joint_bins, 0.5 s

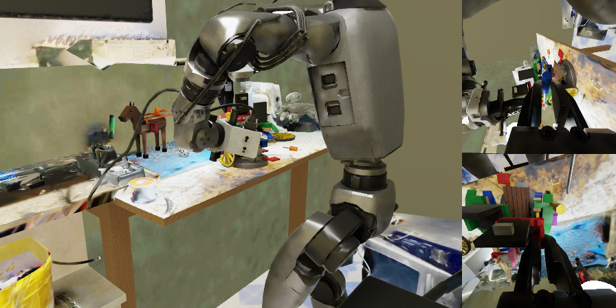R joints -117 -8 99 38 29 -17 76, 254 79 145, -11 0 -99, 23 97 -3, 5. L joints -27 96 -69 -1 76 -29 72, 138 152 105, 11 -97 -24, 7 24 -97, 11. Camera -363 749 302, 64 -71 -29, -74 -67 0

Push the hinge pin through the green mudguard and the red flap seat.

127 124 129 110 127 141 120 0 128 128 128 128 128 128 128 0
